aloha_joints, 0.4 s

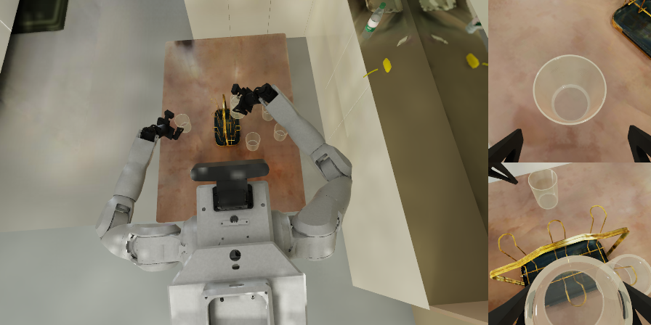R joints -39 -33 45 88 -15 -42 50, 659 -29 266, 24 66 -71, 94 -33 0, 70. L joints 12 44 -23 -86 25 34 29, 636 309 121, 56 -43 -71, -60 -80 1, 89. Camera -33 -21 1410, 32 -2 -95, -7 -100 -1
[0.208, 0.769, -0.403, -1.502, 0.442, 0.597, 0.498, 0.99, -0.686, -0.571, 0.784, 1.537, -0.265, -0.734, 0.865, 0.78]

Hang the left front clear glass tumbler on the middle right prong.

[0.244, 0.749, -0.423, -1.461, 0.427, 0.588, 0.502, 1.00, -0.674, -0.556, 0.796, 1.504, -0.254, -0.705, 0.842, 0.64]
